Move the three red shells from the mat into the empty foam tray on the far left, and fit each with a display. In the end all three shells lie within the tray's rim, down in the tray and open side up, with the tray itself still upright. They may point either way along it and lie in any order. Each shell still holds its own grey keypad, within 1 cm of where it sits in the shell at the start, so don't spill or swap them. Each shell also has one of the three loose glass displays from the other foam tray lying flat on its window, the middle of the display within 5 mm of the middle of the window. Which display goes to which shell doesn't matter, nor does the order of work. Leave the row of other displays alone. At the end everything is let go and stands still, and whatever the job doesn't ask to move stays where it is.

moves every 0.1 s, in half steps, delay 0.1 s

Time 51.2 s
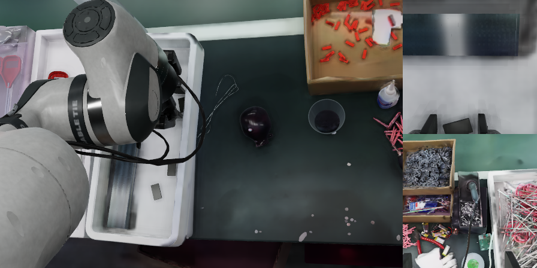C572 R608647272501587549600502494089e589601121 L434722314500600498511502599044e437581224

L500506500
L500506500
L499506497
L499504497
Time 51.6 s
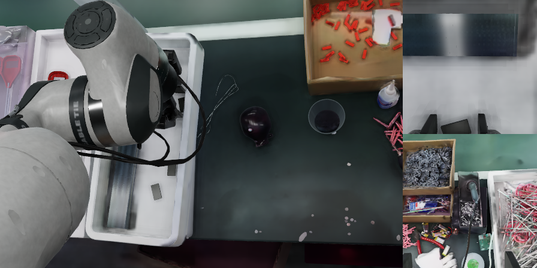C572 R608647272501587549600502494089e589601121 L434723315500600499511500599044e437581224

hold
L501500498500500500460
L501500498500502500460
L500500496500500500463
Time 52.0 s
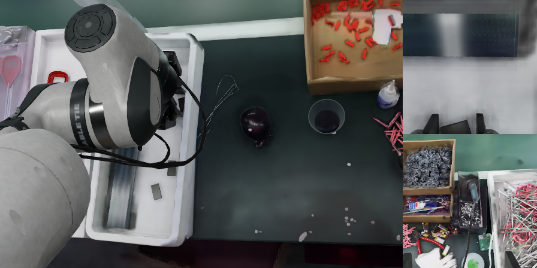C572 R608647272501587549600502494089e589601121 L433723315500600500511500599031e437581224

L500502496499500502472
L500502496499500502474
L500502496499500502474
L500502496499500502474
L500502496
L500502496
L500502496
L500502496
L500502496
L500502496
L500502496
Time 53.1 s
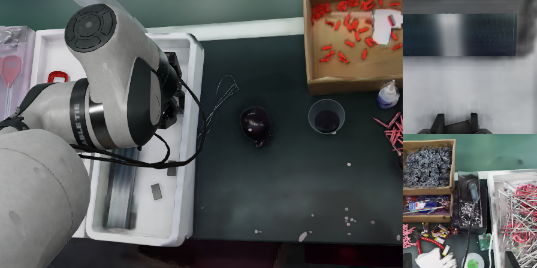C572 R608647272501587549600502494089e589601121 L434723315500600500511500599029e437581224

L500502496
L500502496
L500502496
L500488496
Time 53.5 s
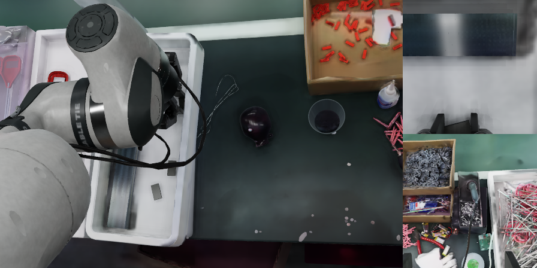C572 R608647272501587549600502494089e589601121 L434723315500600500511500599029e437580223

L500472496
L500438496
L498402499
L464372505
L429356512
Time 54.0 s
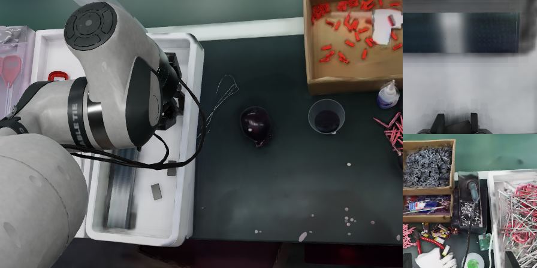C572 R608647272501587549600502494089e589601121 L434719314500600499511501599029e437579221

L382384518501510498490
L350420521501520498490
L351454522499542497490
L371474525498560499490
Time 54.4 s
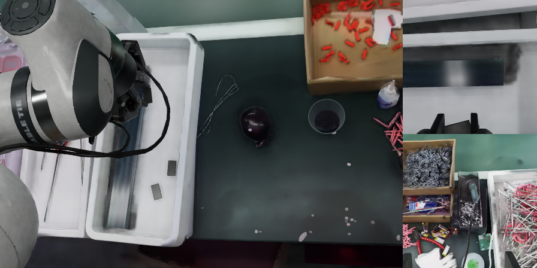C572 R608647272501587549600502494089e589601121 L416705314499600501518499598029e434576214

L400482531497574498490
L418486540497580498490
L427486544497582498490
L428486547498582496490
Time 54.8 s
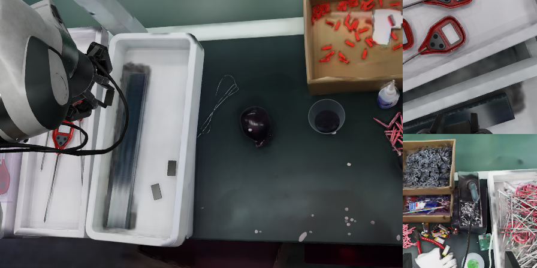C572 R608647272501587549600502494089e589601121 L403704316498600500552500585029e431578216

L429486545498582496490
L431484546498582496490
L432484547499582494490
L436484549499582494490
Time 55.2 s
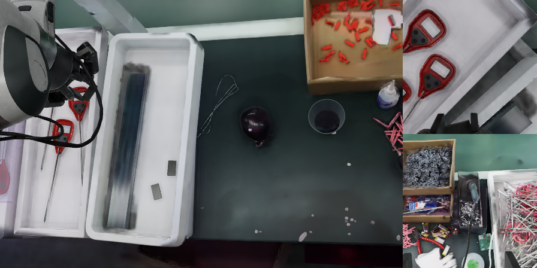C572 R608647272501587549600502494089e589601121 L393705319498600500582502558029e429580221

L437484550499582494490
L439484551499582494490
L438486553497584493490
L435488554497584493490
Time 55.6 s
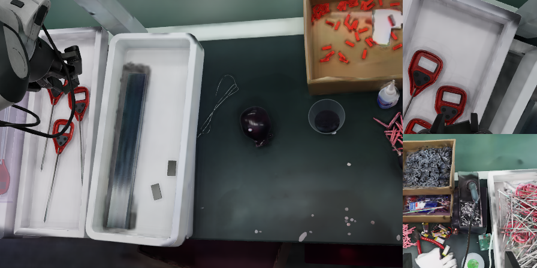C572 R608647272501587549600502494089e589601121 L384704323497600500598503521029e425582225

L432500554497582493490
L430512555497582493490
L440538550497578493490
L451558544497574493490
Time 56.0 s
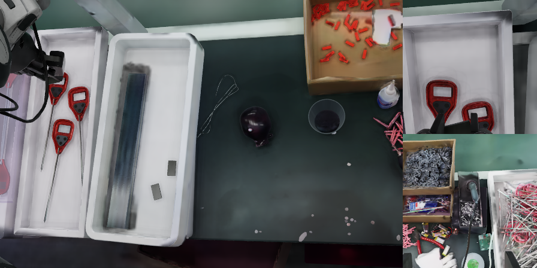C572 R608647272501587549600502494089e589601121 L375707328497600500598503481029e421586231

L468560536499552494490
L477554533502532494490
L483528530505516496490
L486506529505510496490
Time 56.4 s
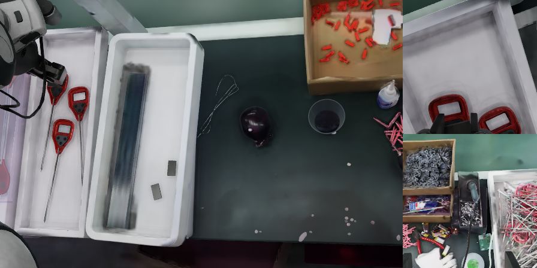C572 R608647272501587549600502494089e589601121 L373718329499600497592500461029e418591236

L487488527505506496490
L486480526505504496490
L487482525505504496490
L486484522505504496490
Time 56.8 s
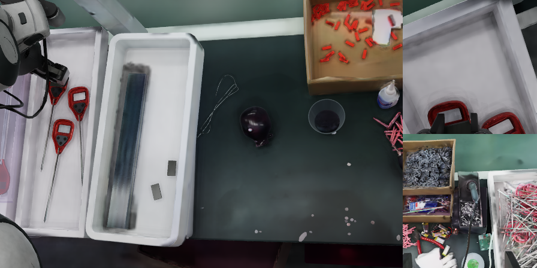C572 R608647272501587549600502494089e589601121 L372718330498600498592501460029e417592237

L489488517
L495494511
L501500506
L506502499
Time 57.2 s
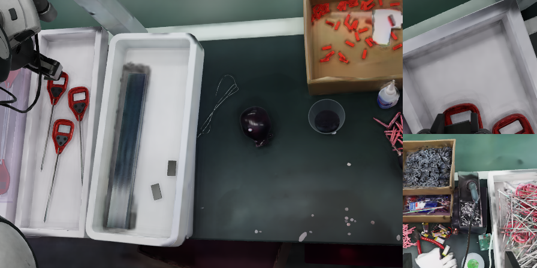C572 R608647272501587549600502494089e589601121 L370716333499600501591501459029e416592237

L507502497
L505500496
L502498497
L499498497
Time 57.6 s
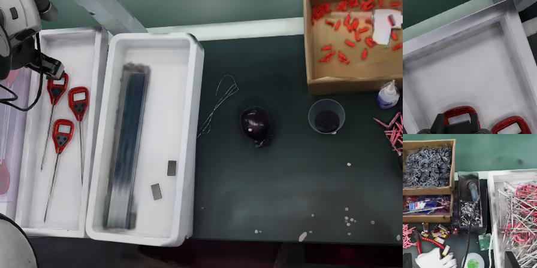C572 R608647272501587549600502494089e589601121 L371717333501600500591500459029e416593238

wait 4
L499506497
L499514497
L499520497
L499522497
L498520499
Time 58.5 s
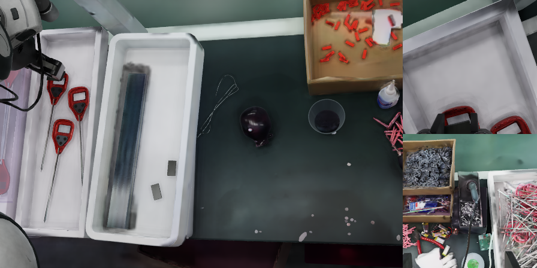C572 R608647272501587549600502494089e589601121 L371718332501600499591499459029e416593238

L497518501
L498512503
L498508503
L497506505
